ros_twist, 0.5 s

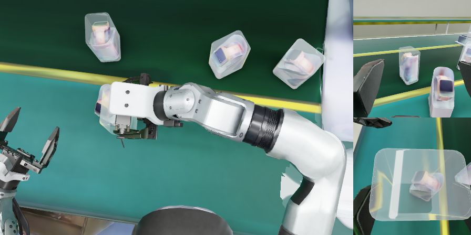R 262 138 228, 3 78 -62, 100 -3 1, 73. L 235 301 203, 91 -42 6, -42 -91 1, 80. Camera 152 7 874, 15 5 -99, 5 -100 -4

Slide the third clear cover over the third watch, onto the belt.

right_twist: {linear: {x: 0.030, y: 0.030, z: -0.007}, angular: {x: 0.09, y: -0.03, z: -0.45}}
right_gripper: {position: 0.059}
left_twist: {linear: {x: 0.000, y: 0.000, z: 0.000}, angular: {x: 0.00, y: 0.00, z: 0.00}}
left_gripper: {position: 0.082}
